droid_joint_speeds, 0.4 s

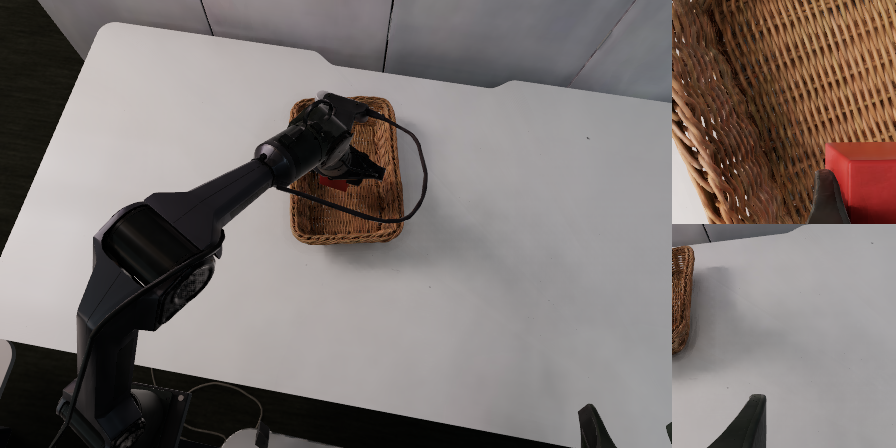R joints 10 -1 -31 -2 65 11, 106 -303 282, 85 11 -51, 3 -99 -16, 99. L joints -29 126 -96 9 48 -25, 445 84 100, 29 -4 -96, -16 -99 0, 49. Camera 86 25 833, 33 6 -94, 18 -98 0

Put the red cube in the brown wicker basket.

[0.00, 0.00, 0.00, 0.00, 0.00, 0.00, 0.00, -0.01, 0.03, -0.02, 0.02, 0.00, -0.05, 0.66]
